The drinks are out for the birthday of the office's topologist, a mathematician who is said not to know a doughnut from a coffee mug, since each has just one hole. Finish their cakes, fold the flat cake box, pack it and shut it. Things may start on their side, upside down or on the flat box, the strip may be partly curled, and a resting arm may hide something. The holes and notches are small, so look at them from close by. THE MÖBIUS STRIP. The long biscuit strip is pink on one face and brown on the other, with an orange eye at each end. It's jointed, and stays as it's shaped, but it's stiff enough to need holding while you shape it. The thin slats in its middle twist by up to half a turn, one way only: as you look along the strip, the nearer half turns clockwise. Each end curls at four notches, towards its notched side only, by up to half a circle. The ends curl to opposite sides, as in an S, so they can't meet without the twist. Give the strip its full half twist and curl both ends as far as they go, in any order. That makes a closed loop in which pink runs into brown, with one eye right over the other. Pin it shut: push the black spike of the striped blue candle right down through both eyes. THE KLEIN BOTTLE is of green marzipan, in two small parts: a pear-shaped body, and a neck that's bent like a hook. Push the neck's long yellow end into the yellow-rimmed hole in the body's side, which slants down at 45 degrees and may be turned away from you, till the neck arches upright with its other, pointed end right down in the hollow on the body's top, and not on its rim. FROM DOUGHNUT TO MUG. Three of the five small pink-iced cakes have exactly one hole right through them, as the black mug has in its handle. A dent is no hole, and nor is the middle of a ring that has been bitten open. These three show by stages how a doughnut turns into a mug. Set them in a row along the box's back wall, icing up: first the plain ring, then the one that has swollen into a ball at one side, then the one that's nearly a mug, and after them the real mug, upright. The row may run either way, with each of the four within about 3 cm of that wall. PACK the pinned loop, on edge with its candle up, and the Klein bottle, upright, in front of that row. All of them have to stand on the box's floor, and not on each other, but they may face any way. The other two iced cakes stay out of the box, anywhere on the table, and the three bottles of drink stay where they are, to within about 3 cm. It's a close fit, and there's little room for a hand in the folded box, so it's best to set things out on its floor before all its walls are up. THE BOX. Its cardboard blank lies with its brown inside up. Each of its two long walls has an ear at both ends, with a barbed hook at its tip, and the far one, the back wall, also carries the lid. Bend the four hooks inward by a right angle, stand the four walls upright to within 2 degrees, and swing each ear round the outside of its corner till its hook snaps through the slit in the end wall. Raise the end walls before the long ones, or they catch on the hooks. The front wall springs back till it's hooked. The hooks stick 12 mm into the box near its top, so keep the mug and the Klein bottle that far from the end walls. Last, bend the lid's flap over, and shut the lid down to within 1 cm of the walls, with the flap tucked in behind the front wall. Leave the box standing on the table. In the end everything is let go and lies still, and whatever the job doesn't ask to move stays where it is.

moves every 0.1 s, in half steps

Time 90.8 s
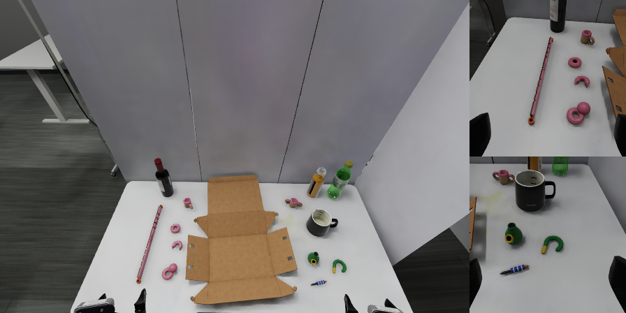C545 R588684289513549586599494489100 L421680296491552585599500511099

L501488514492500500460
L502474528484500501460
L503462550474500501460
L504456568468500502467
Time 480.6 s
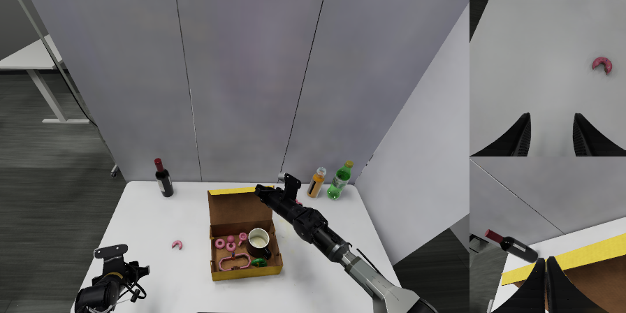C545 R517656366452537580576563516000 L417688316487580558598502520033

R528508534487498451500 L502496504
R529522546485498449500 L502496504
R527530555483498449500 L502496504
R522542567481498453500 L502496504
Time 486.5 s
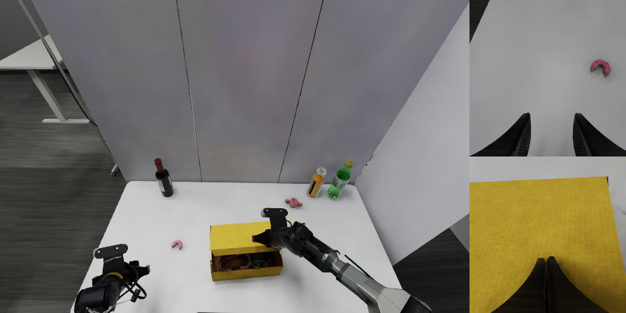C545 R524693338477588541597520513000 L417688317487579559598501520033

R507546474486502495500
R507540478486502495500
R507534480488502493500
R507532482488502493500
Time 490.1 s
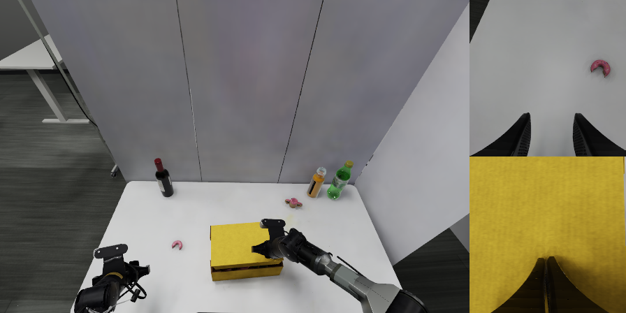C545 R524706333478592532597520510000 L417688317487579559598501520033

R507528486490502495500
R507524490492502496500
R507524490492502496500
R507524488492502494500
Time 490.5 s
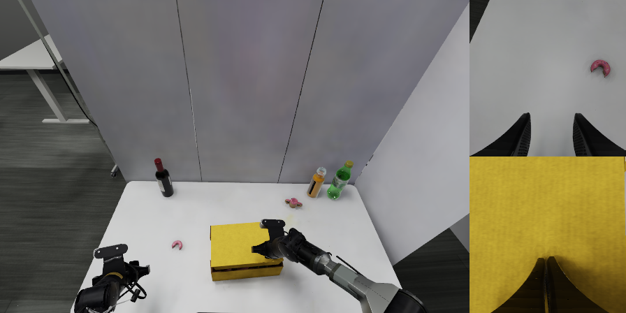C545 R524706333478592531597520510000 L417688317487579559598501520033

R507524488492502494500
R509524487492502494500
R509524489492502494500
R509524487492502494500
R507524488492502494500
R507524488492502494500
R509524489492502494500
R509530487492502494500
R509536487490502495500
R507546488490500495500
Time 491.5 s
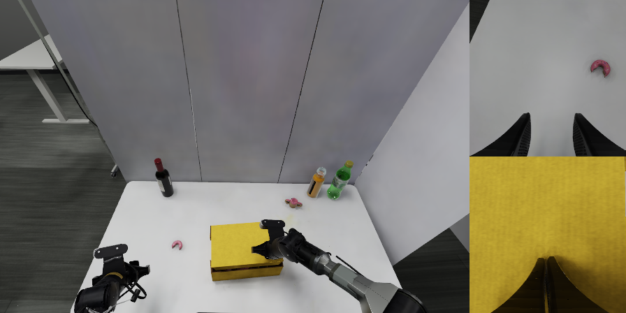C545 R524707333478593531597520510000 L417688317487579559598501520033

R509552487490500495500
R507554488490500495500
R505552488492502496500
R507544490492502496500
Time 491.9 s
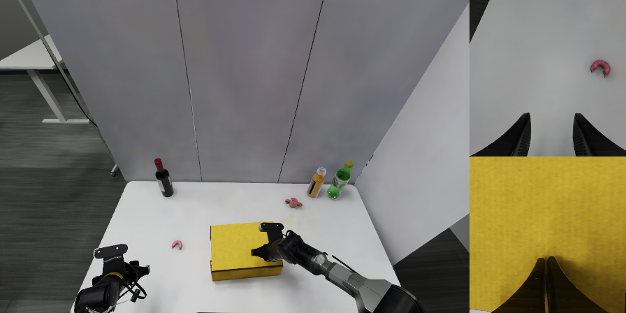C545 R524712332478593529597520511000 L417688317487579559598501520033

R507538490492502496500
R507536490492502496500
R507532490492502494500
R507526490492502494500
R507520490492502494500
R507512490492502494500
R507512490492502494500
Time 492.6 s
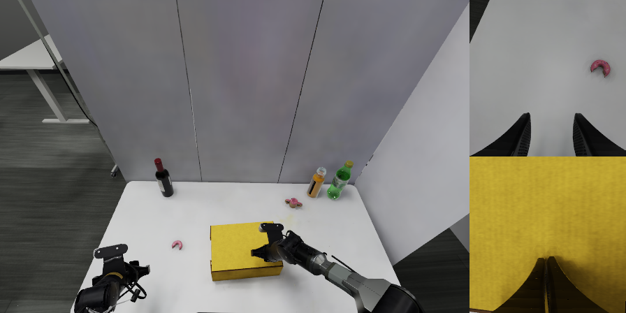C545 R524713332478593529597520510000 L417688317487579559598501520033

R506512492494502496500
R506514492494502496500
R506514492494502496500
R506512492494502496500
R506514492494502496500
R506514492494502496500
R506514492494502496500
R506512492494502496500
R506512492494502496500
R506512492494502496500
R506512492494502496500
R506512494494502496500
R508494494496502496540
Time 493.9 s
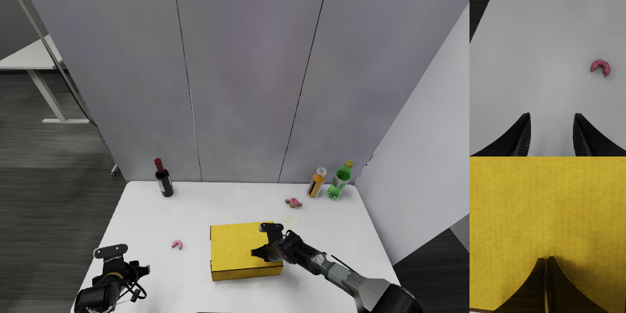C545 R524712332478593528597520510005 L417688317487579559598501520033

R510478493496502496540
R526458495498502496539
R540442500502504496520
R557434509508506502506
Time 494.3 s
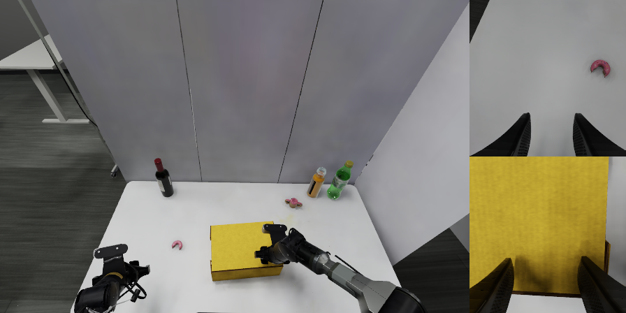C545 R529710328483596522599516507050 L417688317487579559598501520033

R565428520516508505500
R563434522518506505500
R571446514516508503500
R577452508516508503500
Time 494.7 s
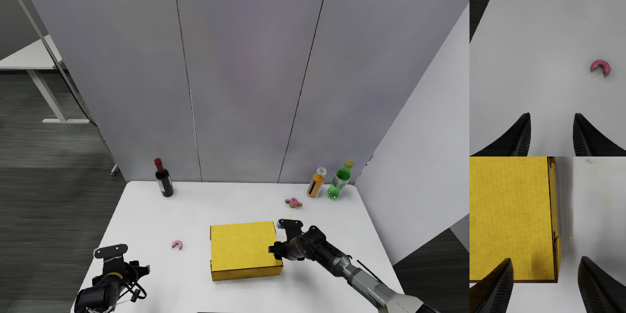C545 R541703329484595527599516502050 L417688317487579559598501520033

R582454505518508503500
R559462509516506503500
R556462505518506501500
R564460500520508501500
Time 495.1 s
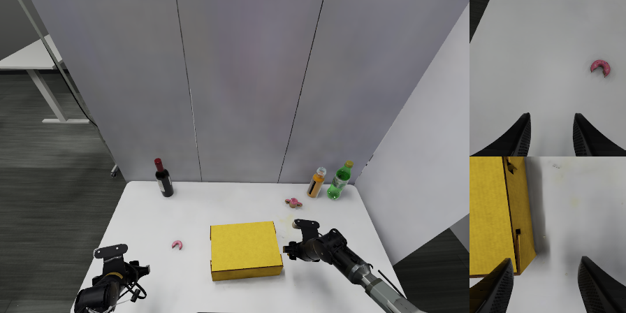C545 R552700328486594531599515498050 L417688317487579559598501520033

R580458495522510499500
R560462501518508499500
R560464497520508499500
R568462490520508497500
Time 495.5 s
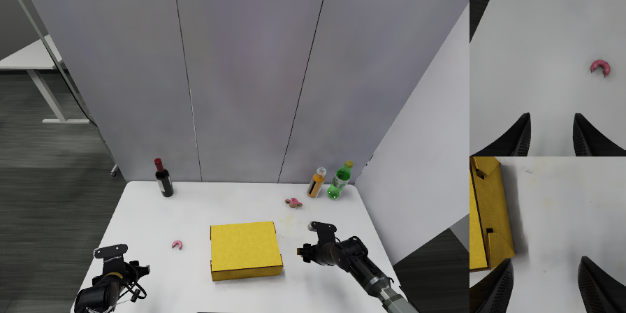C545 R563697325489593536599515493050 L417688317487579559598501520033

R579460484524510495500
R560464491520506495500
R557466487522508495500
R565464478524510493500
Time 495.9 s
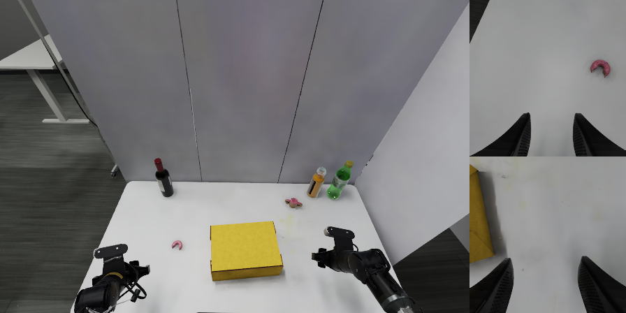C545 R573695320493591541598513488050 L417688317487579559598501520033

R574462470526514491500
R557466481522510491500
R555468479521508489500
R555468477521508487500
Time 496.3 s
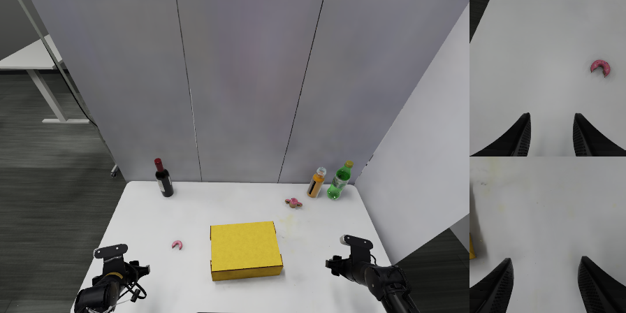C545 R582692315499588548598511482050 L417688317487579559598501520033

R555468473521510487500
R547470477521510487500
R535474488517506489500
R530476490515504489500
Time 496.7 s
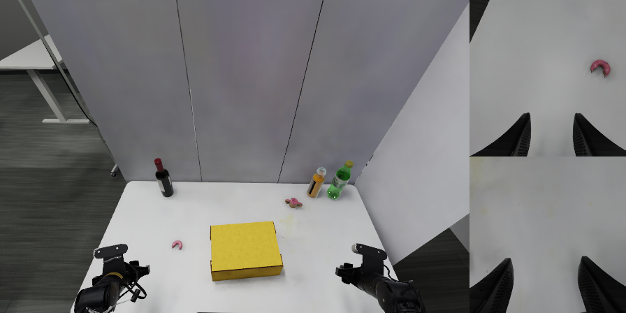C545 R588691310505585552597508478050 L417688317487579559598501520033

R528474492515504489500
R526474493516504491500
R524476493516504491500
R522476495516504491500
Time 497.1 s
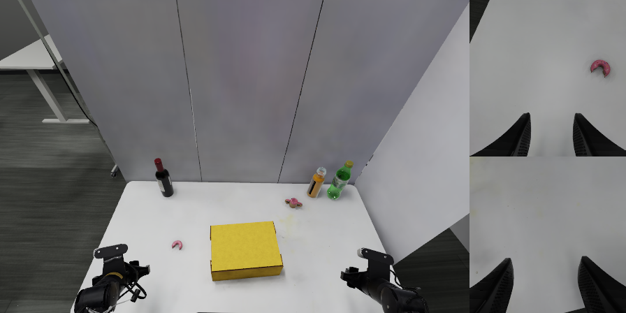C545 R591691307509584553597505476050 L417688317487579559598501520033

R518476495516504491500
R518476497516504491500
R518476497514502493500
R514476501514502493500
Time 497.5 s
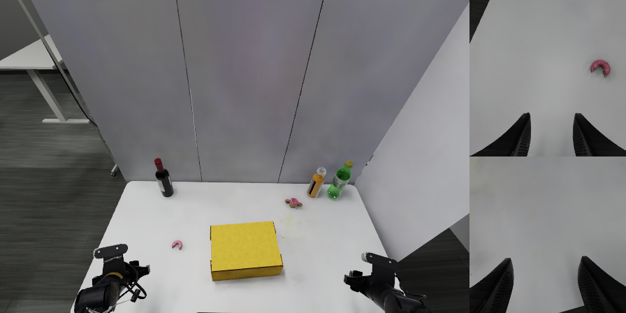C545 R593690305512582556597504474050 L417688317487579559598501520033

R510476505512500493500
R506478508512500495500
R507478510512500495500
R507478510512500495500
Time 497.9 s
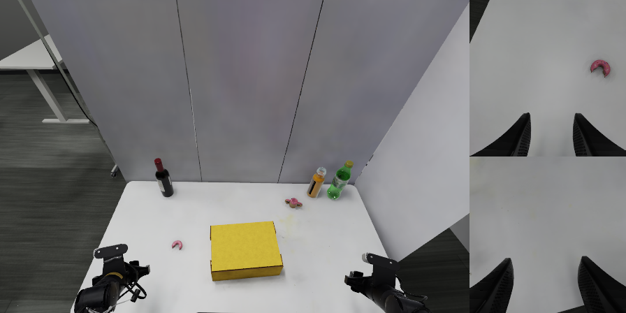C545 R593690305512582556597504474050 L417688317487579559598501520033

R507478510512500495500
R507478510512502495500
R508478508512502495500
R509478510512502495500
R507478510512500495500
R507478510512502495500
R509478510512502493500
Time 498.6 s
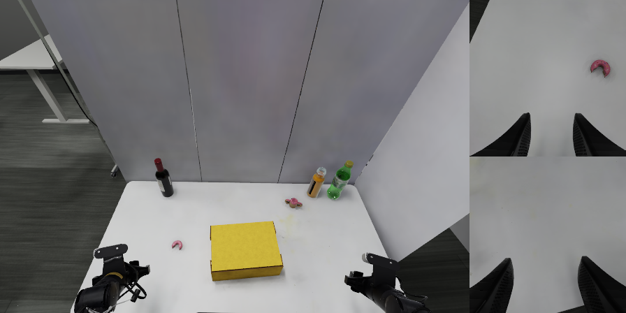C545 R593690305512582556597504474050 L417688317487579559598501520033

R507478510512500495500
R509478510512500495500
R507478510512500495500
R507478510512500493500
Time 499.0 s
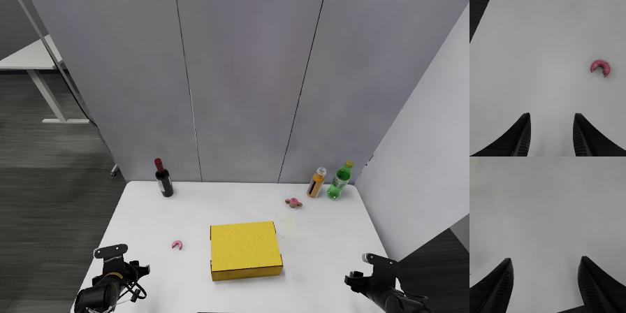C545 R593690304512582556597504474050 L417688317487579559598501520033

R507478510512500493500
R507478510512502495500
R509478510512502495500
R509476510512502493500
